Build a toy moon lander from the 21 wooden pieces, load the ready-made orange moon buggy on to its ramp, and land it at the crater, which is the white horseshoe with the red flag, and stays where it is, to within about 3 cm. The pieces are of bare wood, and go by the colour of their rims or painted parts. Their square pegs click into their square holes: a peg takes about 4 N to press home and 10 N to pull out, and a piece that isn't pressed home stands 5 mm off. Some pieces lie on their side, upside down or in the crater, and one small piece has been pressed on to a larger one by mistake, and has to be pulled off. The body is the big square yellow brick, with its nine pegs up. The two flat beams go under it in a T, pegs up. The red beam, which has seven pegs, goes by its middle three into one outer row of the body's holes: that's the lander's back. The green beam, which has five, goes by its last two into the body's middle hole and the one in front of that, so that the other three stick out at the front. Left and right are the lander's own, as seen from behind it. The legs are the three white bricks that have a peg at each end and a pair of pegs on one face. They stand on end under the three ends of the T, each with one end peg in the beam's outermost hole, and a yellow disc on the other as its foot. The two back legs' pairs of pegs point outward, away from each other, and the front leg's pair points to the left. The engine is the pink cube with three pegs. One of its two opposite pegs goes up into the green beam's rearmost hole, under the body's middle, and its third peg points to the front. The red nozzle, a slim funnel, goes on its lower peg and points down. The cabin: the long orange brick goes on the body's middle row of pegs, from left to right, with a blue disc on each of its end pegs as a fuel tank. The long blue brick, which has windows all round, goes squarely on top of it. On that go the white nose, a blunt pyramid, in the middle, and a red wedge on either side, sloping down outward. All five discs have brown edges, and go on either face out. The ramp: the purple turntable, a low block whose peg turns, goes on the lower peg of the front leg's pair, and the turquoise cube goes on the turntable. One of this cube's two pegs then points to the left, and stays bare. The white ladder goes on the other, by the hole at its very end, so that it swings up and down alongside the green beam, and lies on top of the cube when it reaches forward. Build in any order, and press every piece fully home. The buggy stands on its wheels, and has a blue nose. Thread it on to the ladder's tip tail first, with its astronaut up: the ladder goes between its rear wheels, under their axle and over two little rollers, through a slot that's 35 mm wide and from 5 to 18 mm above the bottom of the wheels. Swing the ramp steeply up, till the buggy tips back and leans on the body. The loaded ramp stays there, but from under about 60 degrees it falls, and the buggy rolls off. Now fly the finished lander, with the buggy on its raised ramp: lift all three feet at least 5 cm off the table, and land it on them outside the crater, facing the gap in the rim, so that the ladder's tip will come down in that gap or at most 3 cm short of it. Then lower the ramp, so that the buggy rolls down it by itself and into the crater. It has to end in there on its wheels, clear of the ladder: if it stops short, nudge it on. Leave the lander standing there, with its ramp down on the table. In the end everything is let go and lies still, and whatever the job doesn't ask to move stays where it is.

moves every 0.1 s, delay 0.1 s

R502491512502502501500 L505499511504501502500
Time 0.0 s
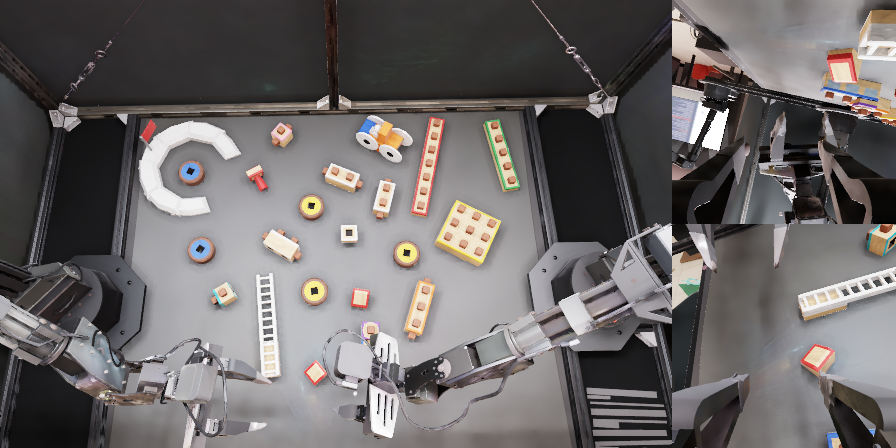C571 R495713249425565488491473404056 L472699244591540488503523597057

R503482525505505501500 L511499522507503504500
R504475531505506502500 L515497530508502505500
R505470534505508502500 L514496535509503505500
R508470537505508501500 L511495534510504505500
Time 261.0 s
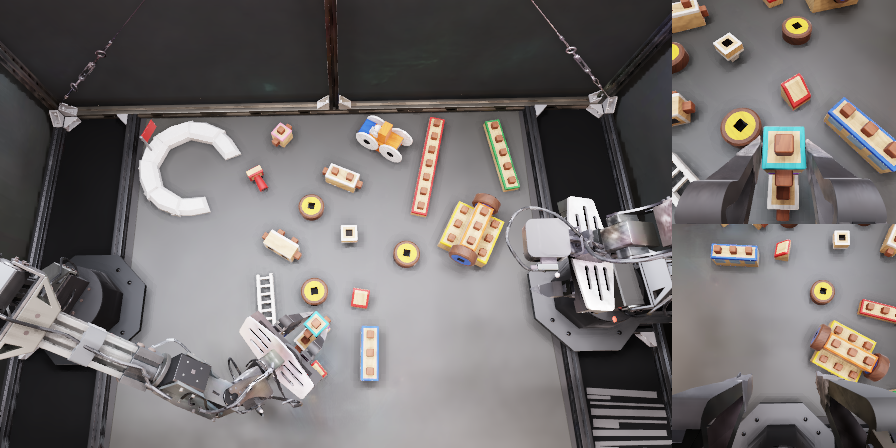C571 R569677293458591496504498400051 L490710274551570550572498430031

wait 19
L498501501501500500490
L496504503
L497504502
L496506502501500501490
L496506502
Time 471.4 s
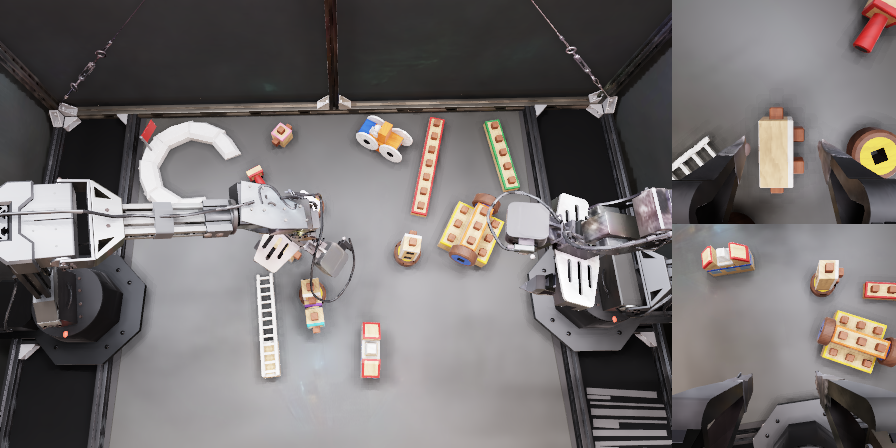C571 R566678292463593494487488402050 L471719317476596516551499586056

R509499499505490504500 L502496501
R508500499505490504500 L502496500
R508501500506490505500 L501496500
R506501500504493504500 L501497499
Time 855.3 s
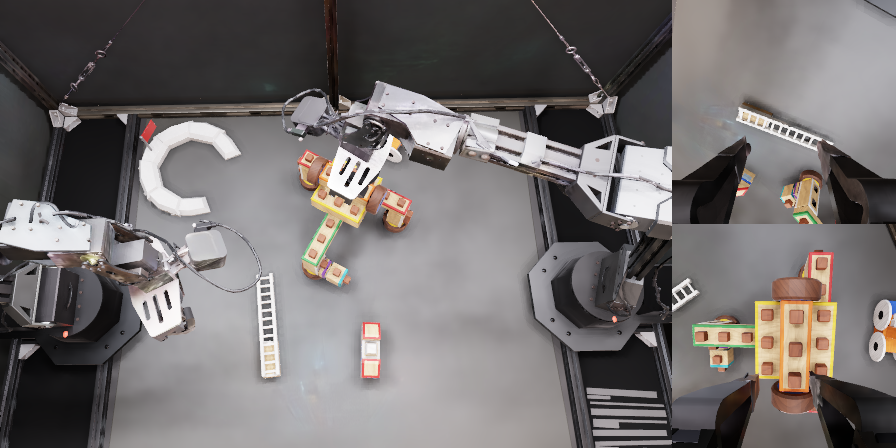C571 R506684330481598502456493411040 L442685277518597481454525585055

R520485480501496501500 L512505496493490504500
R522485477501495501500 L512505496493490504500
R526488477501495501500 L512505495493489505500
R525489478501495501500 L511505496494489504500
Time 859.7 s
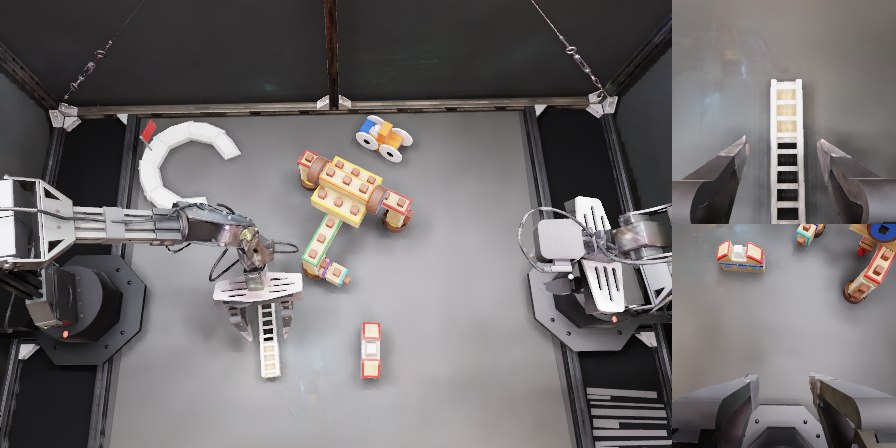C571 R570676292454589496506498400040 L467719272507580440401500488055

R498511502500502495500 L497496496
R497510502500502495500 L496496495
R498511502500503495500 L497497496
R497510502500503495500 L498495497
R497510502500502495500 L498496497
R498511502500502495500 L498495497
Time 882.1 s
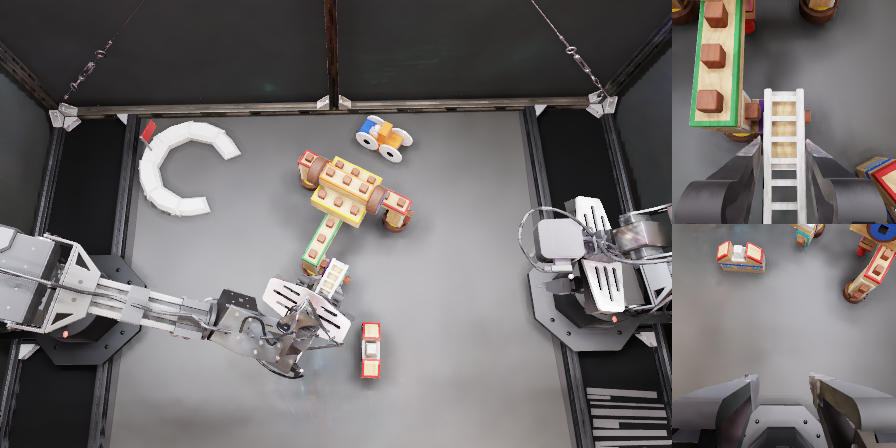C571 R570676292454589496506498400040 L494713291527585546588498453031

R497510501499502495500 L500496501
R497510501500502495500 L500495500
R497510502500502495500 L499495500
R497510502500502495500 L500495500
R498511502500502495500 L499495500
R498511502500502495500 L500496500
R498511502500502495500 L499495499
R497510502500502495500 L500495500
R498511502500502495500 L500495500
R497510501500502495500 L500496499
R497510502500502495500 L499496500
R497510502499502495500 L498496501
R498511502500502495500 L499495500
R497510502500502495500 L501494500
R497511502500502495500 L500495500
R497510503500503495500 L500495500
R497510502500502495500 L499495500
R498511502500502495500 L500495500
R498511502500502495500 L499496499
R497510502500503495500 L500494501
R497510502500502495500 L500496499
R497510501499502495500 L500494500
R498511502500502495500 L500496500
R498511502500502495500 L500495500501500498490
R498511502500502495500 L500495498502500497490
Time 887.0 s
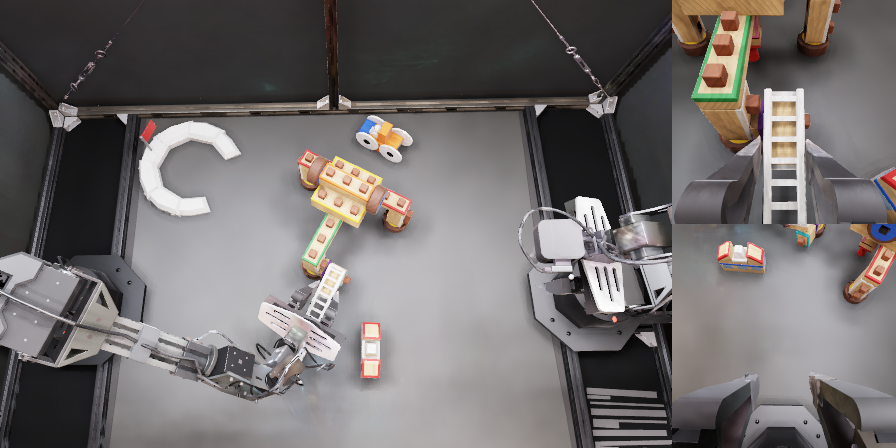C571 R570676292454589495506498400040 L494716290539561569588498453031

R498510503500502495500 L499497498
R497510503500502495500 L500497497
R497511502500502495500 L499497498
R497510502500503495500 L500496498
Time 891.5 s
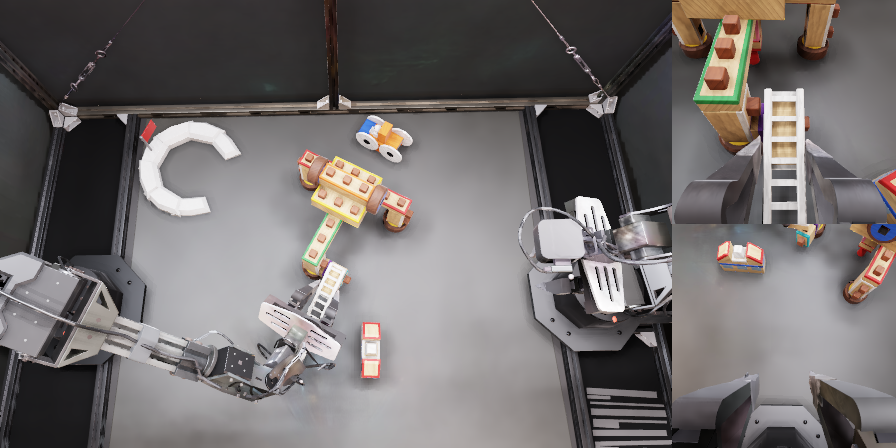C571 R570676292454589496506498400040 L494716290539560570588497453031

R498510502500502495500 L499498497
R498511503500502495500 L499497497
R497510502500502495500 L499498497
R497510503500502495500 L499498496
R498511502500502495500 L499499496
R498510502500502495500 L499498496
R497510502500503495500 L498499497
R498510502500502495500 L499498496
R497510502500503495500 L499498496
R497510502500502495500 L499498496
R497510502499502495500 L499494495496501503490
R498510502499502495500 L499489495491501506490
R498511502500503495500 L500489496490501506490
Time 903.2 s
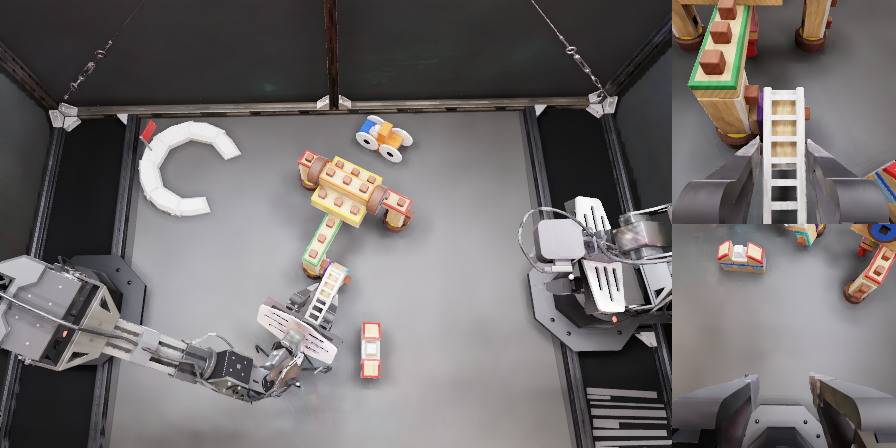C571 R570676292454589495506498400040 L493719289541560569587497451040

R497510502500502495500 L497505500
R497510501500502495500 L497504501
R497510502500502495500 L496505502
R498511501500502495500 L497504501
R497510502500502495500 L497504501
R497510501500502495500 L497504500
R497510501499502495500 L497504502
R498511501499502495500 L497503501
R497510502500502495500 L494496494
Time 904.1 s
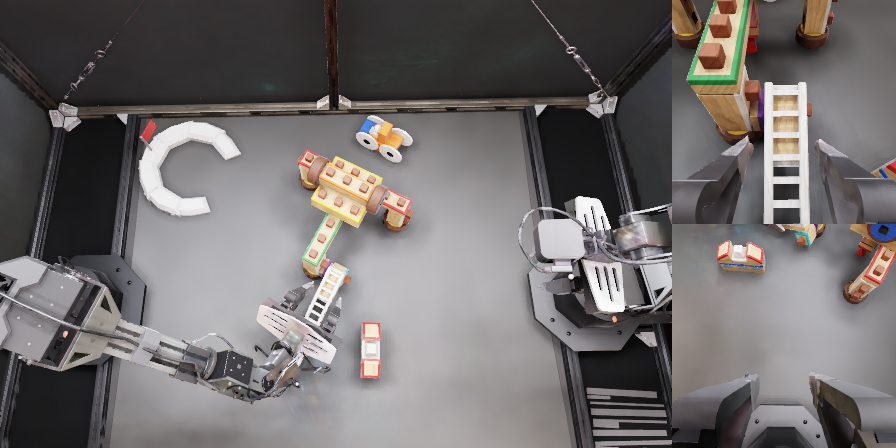C571 R570676292454589495506498400040 L493719289540561568587497451051

R498511503500502495500 L491486487
R497510502500502495500 L491471483501501500470
R497510503500502495500 L494459483501501499470
R497510502500502495500 L497455491499499499482
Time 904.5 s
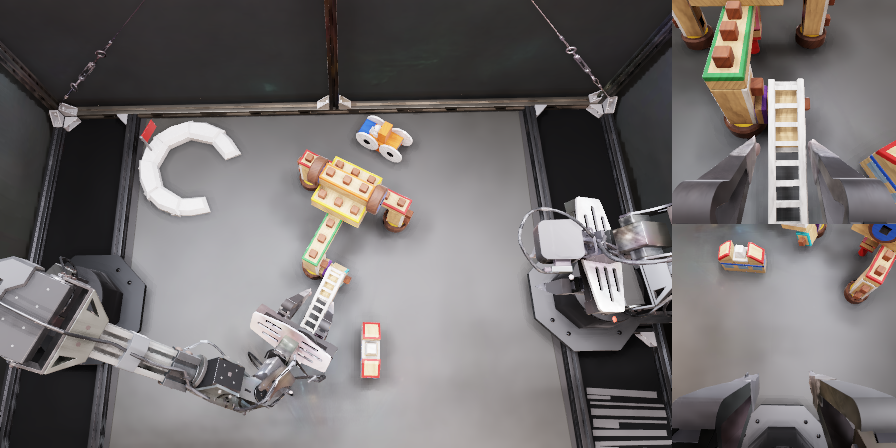C571 R570676292454589495506498400040 L491714285540561569587498451032

R498511502500502495500 L498454500498497501500
R497510503500503495500 L498464507496496504500
R498511502500503495500 L499472510494496506500
R498510502500503495500 L500489514491495509500
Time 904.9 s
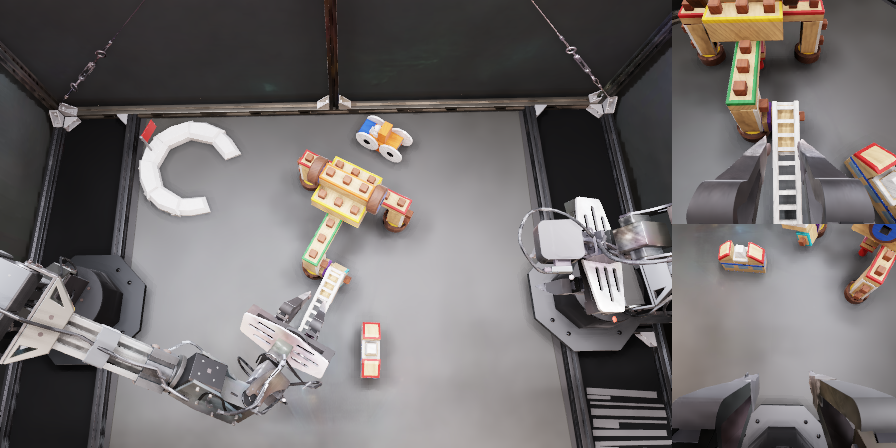C571 R570676292454589495506498400040 L489701284537564567587500452022

R497510502500502495500 L500503516489495512500
R497510502500502495500 L502509515486495513500
R498511502500502495500 L504511514484495512500
R497510502500502495500 L506513512482497511500
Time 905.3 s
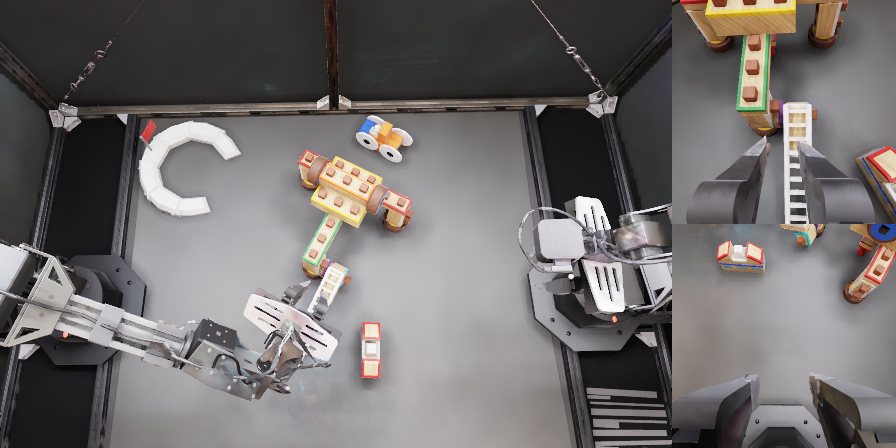C571 R570676292454589496506498400040 L489701288524578558589506455022

R498510501499502495500 L507514511481498510500
R498510502500502495500 L510511510480499507500
R497510502500502495500 L512507508481500505500
R498511503500502495500 L510505505486500503500
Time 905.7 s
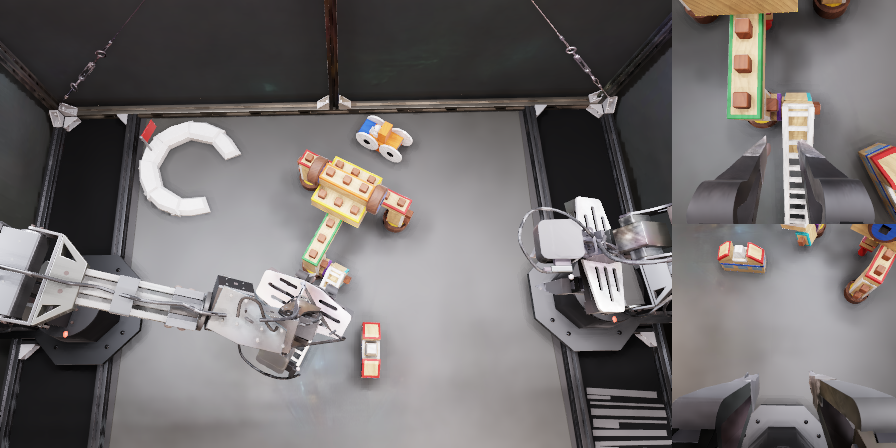C571 R570676292454589495506498400040 L491704291515591539589505454022

R497510502500502495500 L507506504491499502500
R497510502500502495500 L507507501494500500500
R497510502500502495500 L506508503496500500500
R498510502500502495500 L506508504496500500500
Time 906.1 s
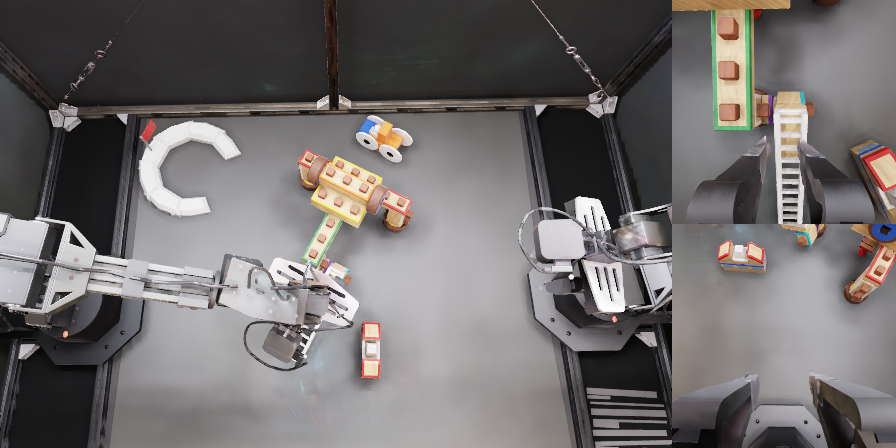C571 R570676292454589495506498400040 L493706292514595529589501454022

R497511502500503495500 L505509505496500501500
R497510503500503495500 L505508505497500500500
R497510502500502495500 L504505504
R497510502500502495500 L503503503
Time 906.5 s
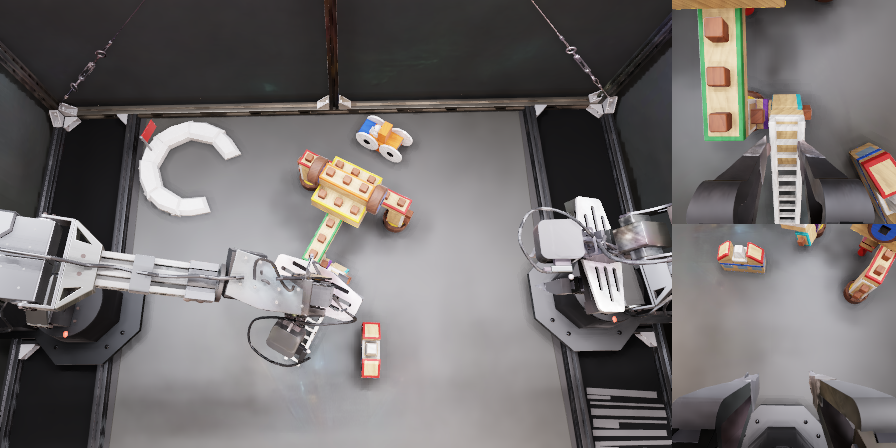C571 R570676292454589495506498400040 L495708293514596525588499453022

R498511502500502495500 L502502503
R497511501499502495500 L502501502
R497510502500502495500 L501502503
R497510503500503495500 L501502501
R498511502500502495500 L501502501
R498511502500502495500 L501502502
R497510502500502495500 L502501502
R497510502500502495500 L501502502
R497511502500502495500 L501502502
R497511502500502495500 L501501502
R497510503500503495500 L502501502
R497510503500502495500 L501502502
R497510503500502495500 L501501502
R497510502500502495500 L501501501
R497510502500502495500 L502500502
R497510503500503495500 L502500504
R497510502500503495500 L504499506499499500500
R498511502500503495500 L504499505
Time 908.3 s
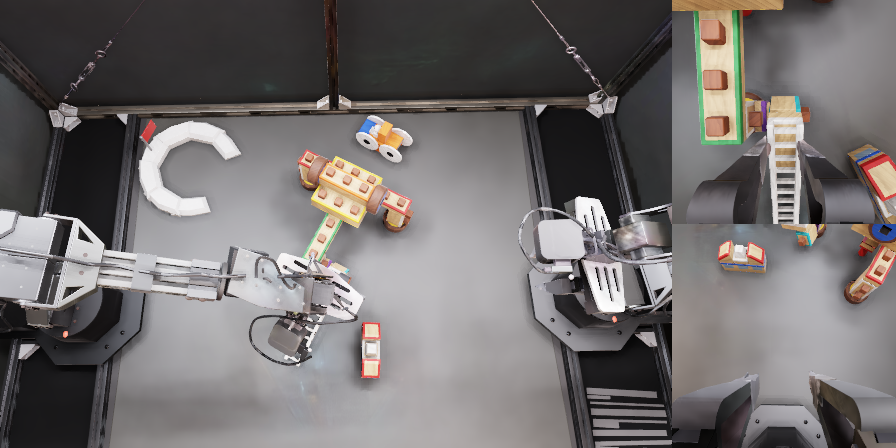C571 R570676292454589495506498400040 L495708293514596524588499453022

R497510502500502495500 L502500504
R497510502500502495500 L501501502
R497510501500502495500
R497511502500502495500
R497510501499502495500
R497510502500502495500
R497510502500502495500
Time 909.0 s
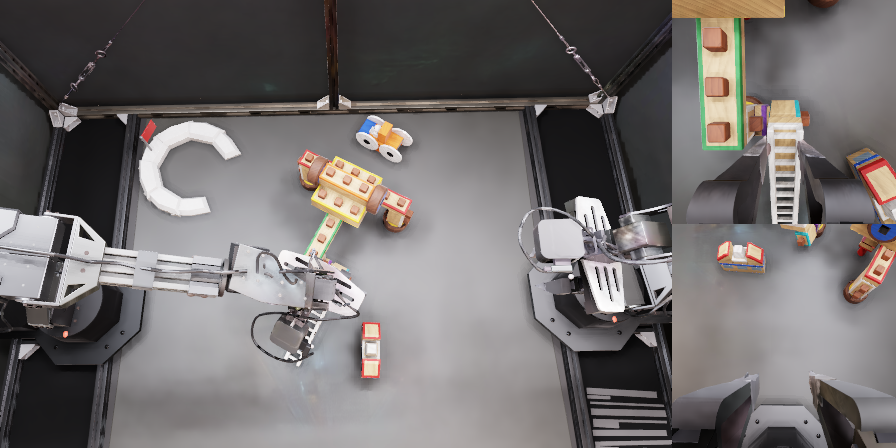C571 R570676292454589496506498400040 L496708294514596524589498454022

R498511502500502495500
R497510502500502495500
R497510502500502495500
R498511503500502495500
R497510502500502495500
R497510502500502495500
R498511502500502495500
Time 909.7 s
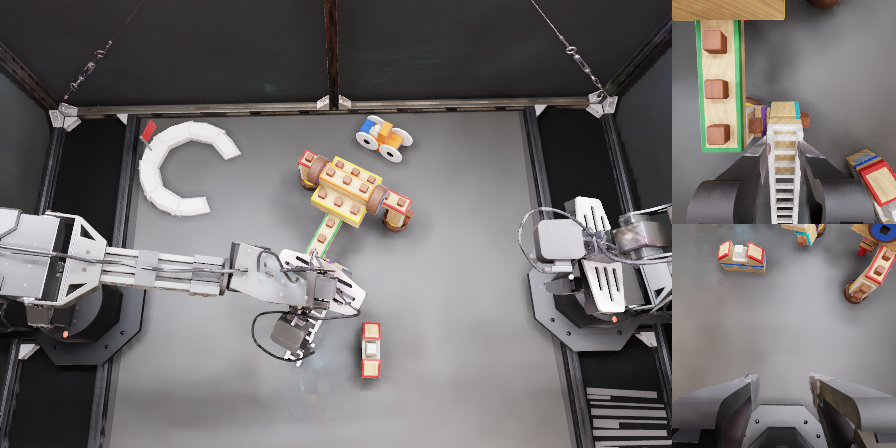C571 R570676292454589495506498400040 L496708295514596524589498454022

R498511502500502495500
R497510502500502495500
R497510502500503495500
R498511502500502495500
R498511502500502495500 L499502498
R497510502500502495500 L497504497501501501500
R498510502500502495500 L497507496
R497510502500502495500 L497508496
R498511502499503495500 L496509499
R497510501500502495500 L496510501
R497510502500502495500 L493513506500499502500
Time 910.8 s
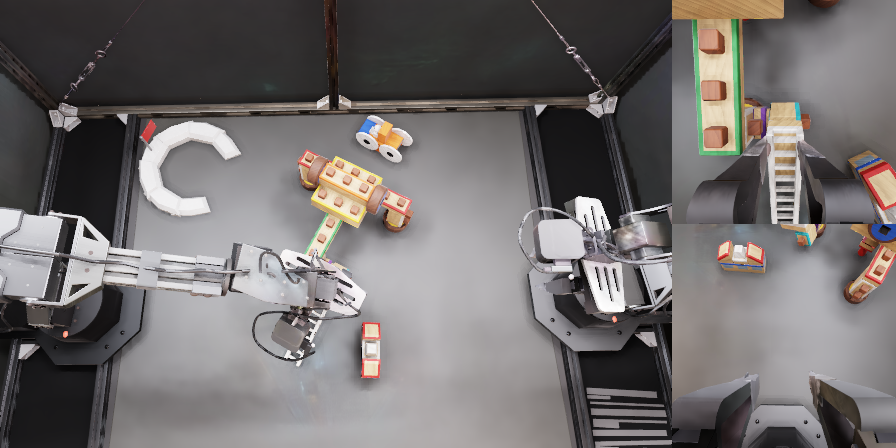C571 R570676292454589495506498400040 L496709295514596524589499454022

R497510502500502495500 L491515508500497504500
R498510502500502495500 L489517512500496505500
R497510502500502495500 L487519513500496506500
R498511502500502495500 L486519515500495506500
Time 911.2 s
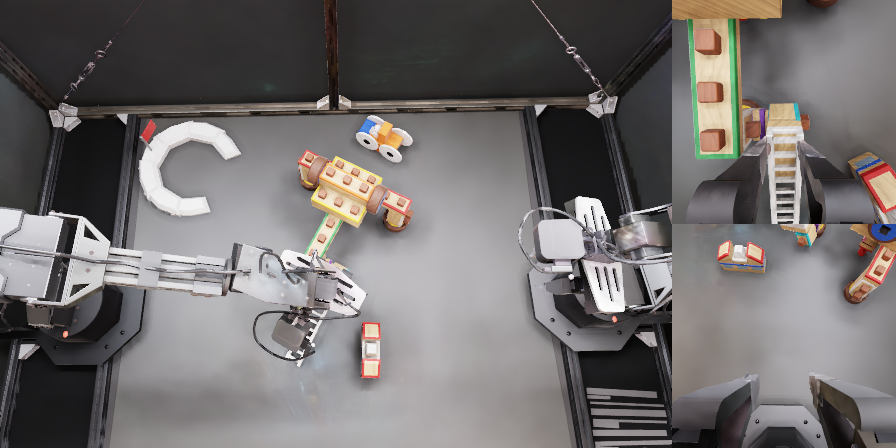C571 R570676292454589495506498400040 L496710295515596524588498453022

R498510502500502495500 L487519514500495506500
R498511502500502495500 L487515512500496505500
R497510502500502495500 L488515512500496505500
R497510502500502495500 L487515512500496505500
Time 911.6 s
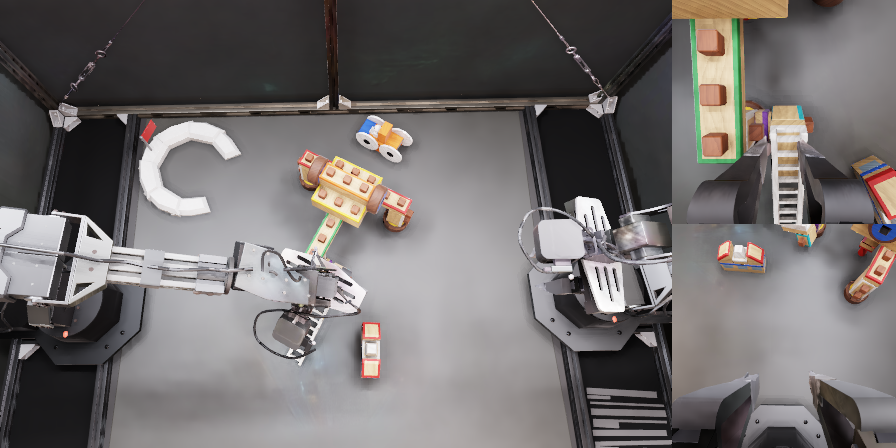C571 R570676292454589495506498400040 L496711296514596524589499454021

R498511502500503495500 L488515512500496505500
R497510502500503495500 L493506507500497502500
R497510502500502495500 L498498501500499499500
R497510502500502495500 L499496498500500499500
R497510501499502495500 L501494495500501498500
R498511502500502495500 L500494496
R497510502500502495500 L500494496
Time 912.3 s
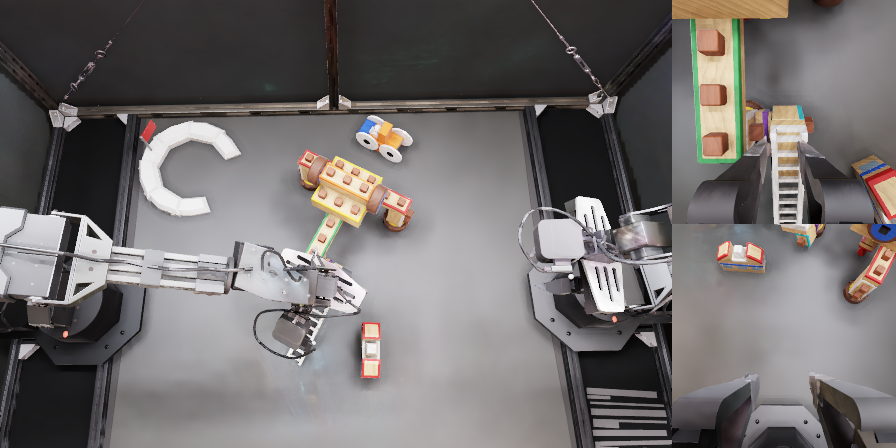C571 R570676292454589496506498400040 L496711296514596524589499454021

R497510503500502495500 L500496497
R497510502500502495500 L500496497
R497510502500502495500 L500496496
R497510502500502495500 L499497497
R497510502500502495500 L500496497
R498511502500502495500 L500496496
R497510502500502495500 L500496497
R497510502500502495500 L500496496
R498511503500503495500 L499496497
R497510502500502495500 L500496496
R497510502500502495500 L499496497
R485514511501506497513 L500489495
R474518520503510500513 L500482493
R469521524503513501508 L500479492
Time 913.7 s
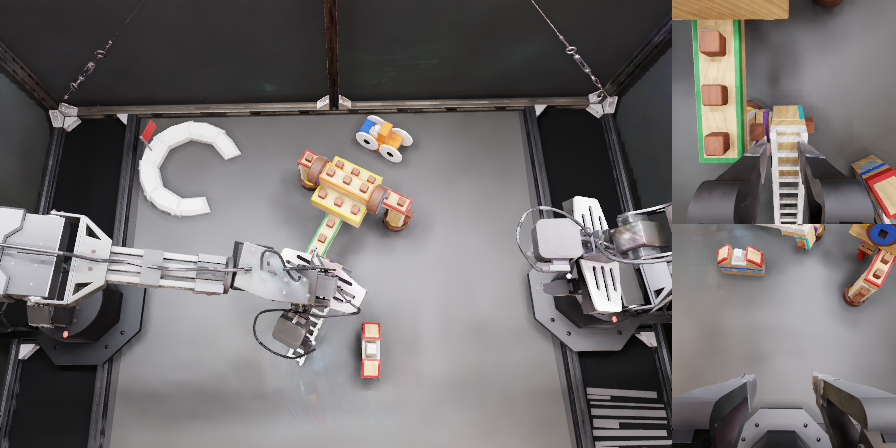C571 R567676293453588497504499400048 L496710296514596524589499454021

R468522527503513501500 L498474491499499497500
R468522530503513502500 L495475491498497496500
R468523533504513503500 L493473492498495496500
R479519523502510500500 L496481492499497497500
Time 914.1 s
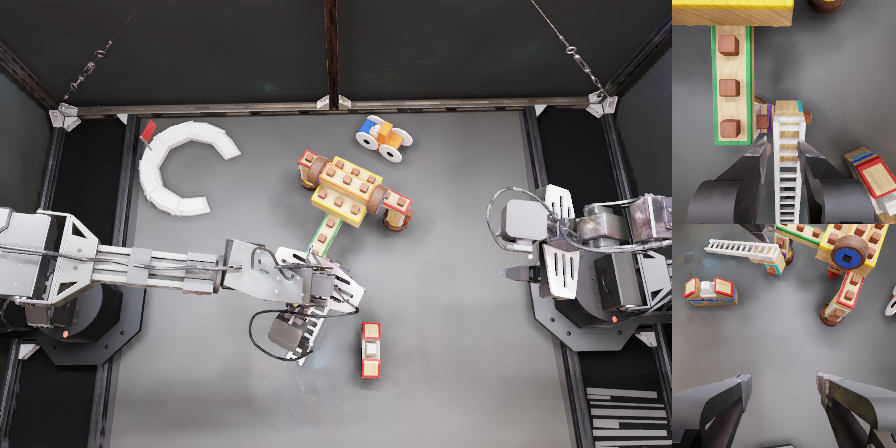C571 R556679301446584506492503400052 L495704295515596524590497456021

R480519524502509500500 L491485493498494497500
R478522530502510501500 L489484493498492496500
R474523537503512503500 L484484493497490496500
R476525539504511503500 L482485495497490497500
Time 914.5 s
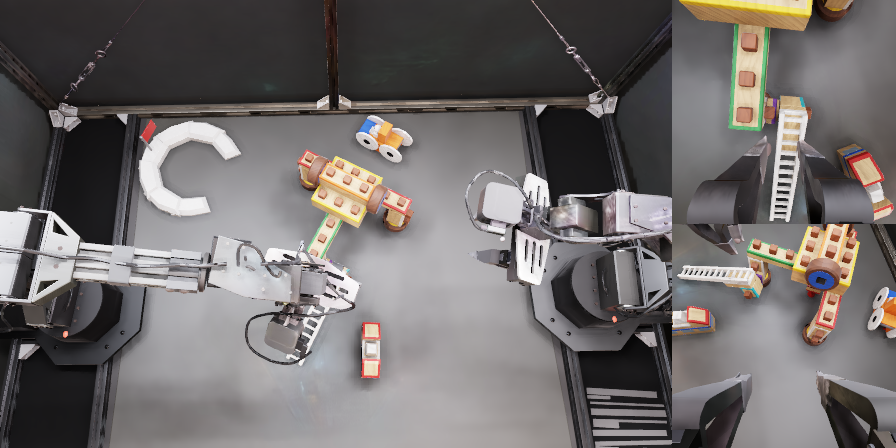C571 R548681309441579514483505402052 L493698294516596523593493464021

R477525539504511504500 L482485495496489496500
R479525541504511504500 L483485495496489496500
R482525542503510505500 L482486496496488496500
R484526543503510505500 L482487498496487496500
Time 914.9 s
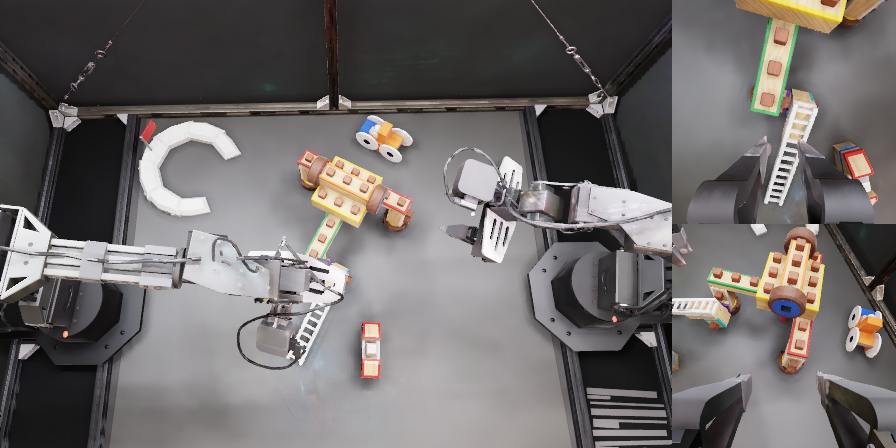C571 R539684321435572525473509404052 L488693293518596522597487478021

R486527544504510505500 L482488500496486496500
R488528543504509505500 L482489499496486496500
R492529543503508505500 L482488498496487496500
R494529544503508505500 L481489499496487496500
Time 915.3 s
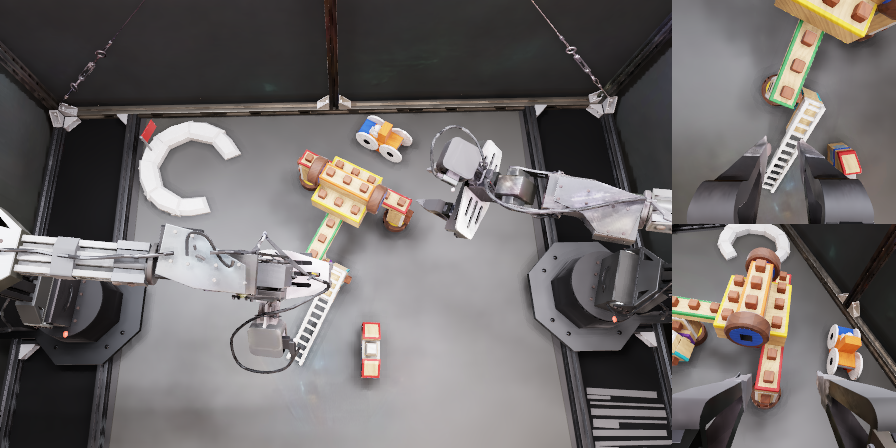C571 R532688334430563535464511407052 L483688293520596521598481494021

R497529544503507506500 L480490499496487496500
R500531543503507507500 L480491498495486496500
R503530540502506507500 L481492498496487497500
R506532539501506508500 L480492498495486496500
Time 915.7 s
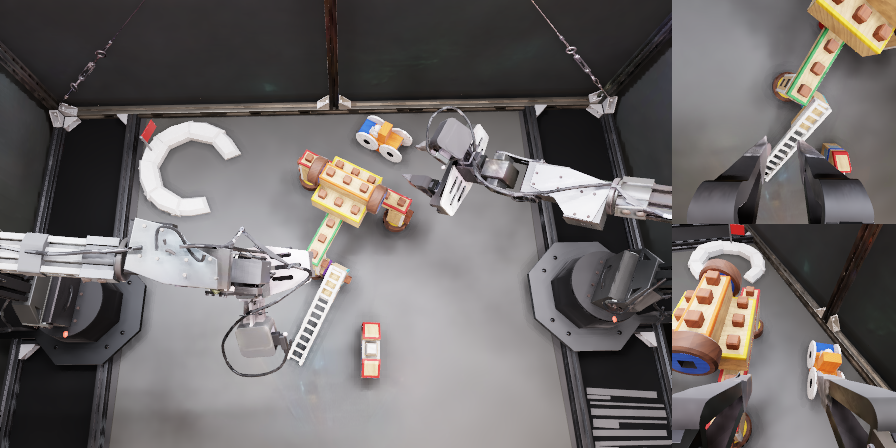C571 R528693348426553542457512410052 L478684293522596520597476510021

R509533539501505510500 L479491498495485496500
R510530532500505509500 L482494497495488497500
R515533530499504510500 L479494497495487497500
R517535529498504512500 L476494498494484496500
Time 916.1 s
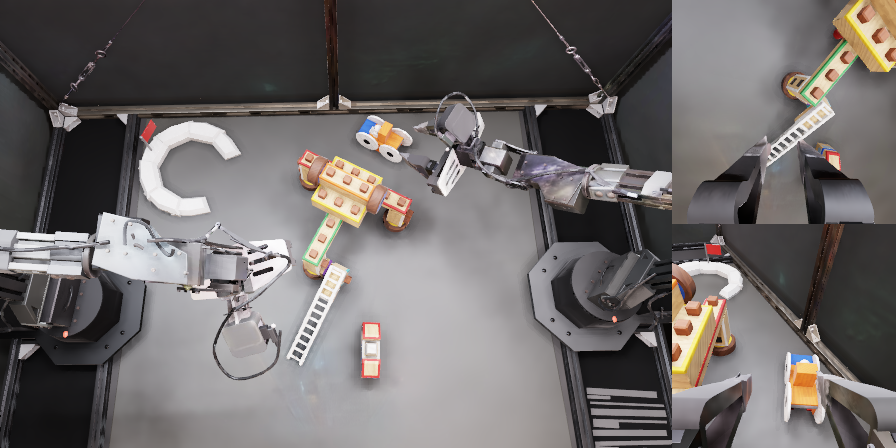C571 R528699360422541547452509413052 L472680292524595518592472527021

R523541526497504513500 L474492498493481495500
R524542522497504513500 L473494497492481496500
R509542517497503509500 L473495497492481496500
R496540515498502505500 L473496497492481496500
